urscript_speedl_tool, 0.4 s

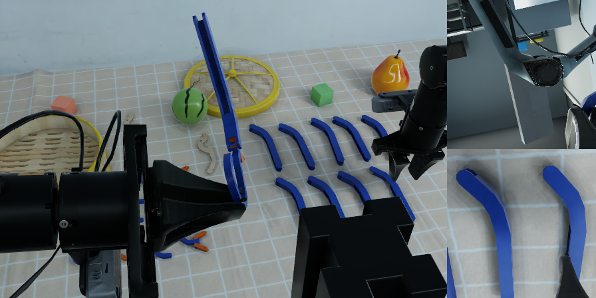R 314 587 531, 0 100 0, 99 0 15, 31. L 2 296 231, 97 17 19, -15 -22 96, 7. Camera 647, 0 71 71, 100 0 0

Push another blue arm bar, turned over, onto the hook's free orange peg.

speedl(in_tool([-0.002, 0.000, 0.035, 0.00, 0.00, 0.01]), a=5) # right
rq_move(173) # right
speedl(in_tool([0.000, -0.001, 0.000, 0.00, 0.00, 0.00]), a=5) # left
rq_move(255) # left
